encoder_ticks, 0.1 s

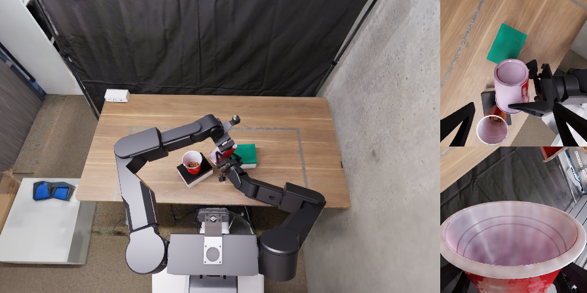R joints -44 34 75 -112 82 32 29, 470 -28 248, 86 51 1, -40 66 64, 81. L joints 92 -19 -82 92 91 12 -78, 472 -31 374, 16 -32 -94, -87 -49 2, 93. Camera -81 -23 1340, 47 1 -88, 2 -100 0
1548,2434,2903,778,2980,2407,2376,81,3094,1835,1111,3092,3086,2188,1164,93

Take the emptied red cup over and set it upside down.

1548,2434,2903,778,2980,2407,2376,78,3079,1860,1062,3062,3073,2191,1198,94
